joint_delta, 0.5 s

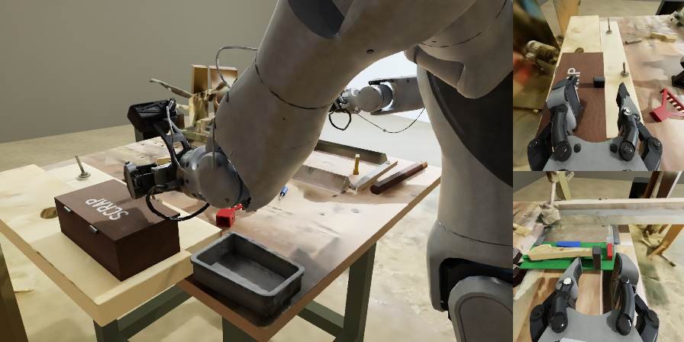R joints -34 -33 23 -102 -18 39 4, 601 -262 148, 96 5 -27, 5 -100 0, 49. L joints 54 16 -16 -120 -6 14 33, 416 469 172, 96 2 -28, 2 -100 -1, 56. Camera -155 789 427, 64 -67 -37, -73 -69 0

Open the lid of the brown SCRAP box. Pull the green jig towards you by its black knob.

R496432489607488461465501 L498412478572522515466499
